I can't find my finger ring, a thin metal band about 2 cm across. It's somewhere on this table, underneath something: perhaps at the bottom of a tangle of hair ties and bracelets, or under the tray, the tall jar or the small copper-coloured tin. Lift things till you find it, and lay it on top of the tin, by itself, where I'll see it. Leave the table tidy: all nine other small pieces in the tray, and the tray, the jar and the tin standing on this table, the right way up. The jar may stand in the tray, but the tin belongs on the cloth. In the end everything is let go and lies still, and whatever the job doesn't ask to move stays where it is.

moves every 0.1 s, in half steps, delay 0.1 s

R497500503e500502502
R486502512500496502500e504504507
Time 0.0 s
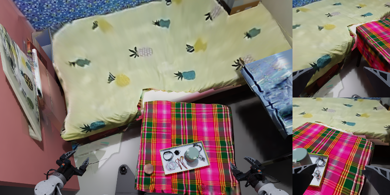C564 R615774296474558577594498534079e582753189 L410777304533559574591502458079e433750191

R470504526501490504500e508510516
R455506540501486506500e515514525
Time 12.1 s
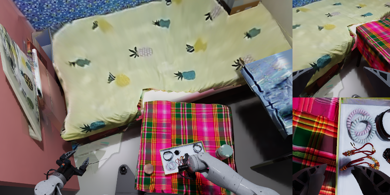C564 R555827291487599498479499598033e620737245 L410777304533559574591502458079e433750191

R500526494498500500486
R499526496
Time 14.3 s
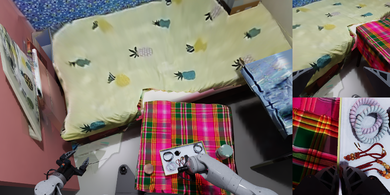C564 R555827289487599497479500598002e620737245 L410777304533559574591502458079e433750191

R501496504
R501496504
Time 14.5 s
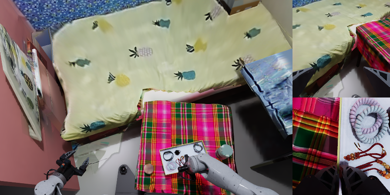C564 R555827289487599497479500598002e620737245 L410777304533559574591502458079e433750191

R501498504
R501498504
R501498504
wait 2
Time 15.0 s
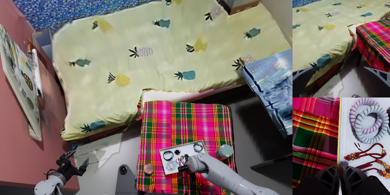C564 R555827290487599497479500598002e620737245 L410777304533559574591502458079e433750191

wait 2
R501502512e497504503
R501506545502504500498e485516516
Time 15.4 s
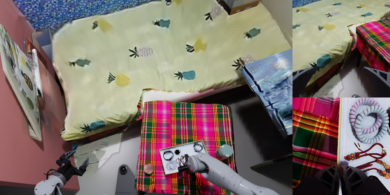C564 R556827290487599497479500598002e620737245 L410777304533559574591502458079e433750191

R498510591506508499498e470534535
R493510626508510498498e452544553
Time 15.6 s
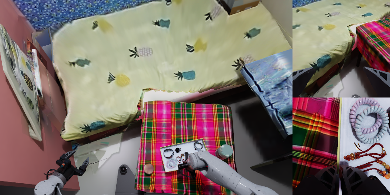C564 R556828298488599498481499598002e617740248 L410777304533559574591502458079e433750191

R484504640506512500498e439546567
R478496640502512501498e430540573
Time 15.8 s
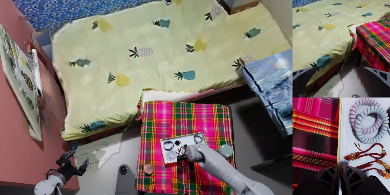C564 R555829308488599500484498599002e613743253 L410777304533559574591502458079e433750191

R473488629500512502498e426532574
R467484607499510502498e430522567
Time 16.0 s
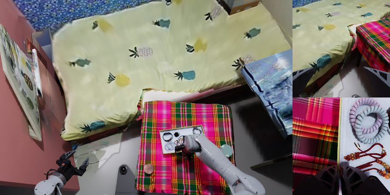C564 R553828324488599501489498599002e605748261 L410777304533559574591502458079e433750191

R470486578497506503498e441512554
R479490547e463504534
